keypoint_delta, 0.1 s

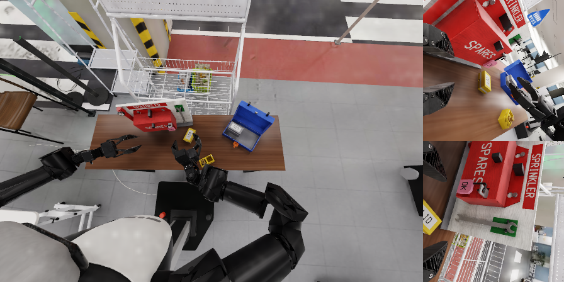R -146 672 211, -31 35 88, 92 -12 37, 93. L -398 705 185, 89 26 37, 24 41 -88, 43. Camera 854, 0 97 26, 100 0 0

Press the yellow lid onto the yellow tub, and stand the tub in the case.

R508477499489529469485521496 L500500500501502496499498504
